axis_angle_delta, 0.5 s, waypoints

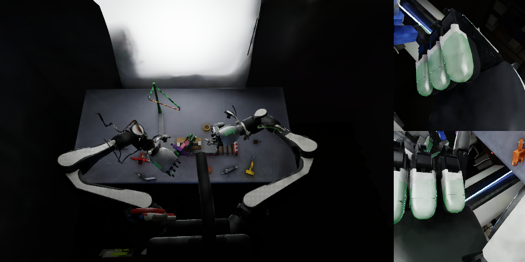R 385 -92 166, 13 34 -93, 60 -77 -20, 85, tips 25 124 70, 31 14 81, 15 70 -3, 30 67 -19, 44 66 -31. L 231 146 124, 2 -1 -100, -58 -81 -1, 63, tips 5 -119 87, 4 -32 91, 16 -80 19, 36 -79 13, 54 -79 7. Camera -132 25 1203, 46 -3 -89, -1 -100 2

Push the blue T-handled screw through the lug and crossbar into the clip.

right position: 0.0 0.0 0.0; rotation: -0.92 0.21 0.34 0.1; gripper: 9.0; thumb: 0.0 0.0 0.0; index: 0.0 0.0 0.0
left position: 0.4 -0.4 0.0; rotation: 0.49 -0.25 0.84 0.4; gripper: 1.9; thumb: 0.0 0.0 0.0; index: 0.0 0.0 0.0
